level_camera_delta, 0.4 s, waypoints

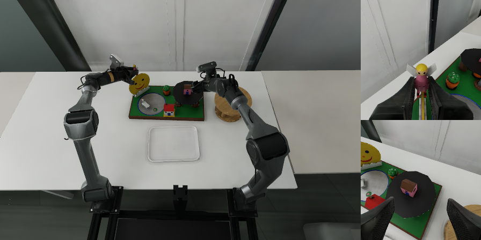R 105 660 602, -29 66 69, 92 0 39, 79. L -235 704 724, 68 34 65, 68 2 -73, 20. Camera 907, 0 86 52, 100 0 0

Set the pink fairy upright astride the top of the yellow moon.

R500501500500499500501 L500503499500501500488
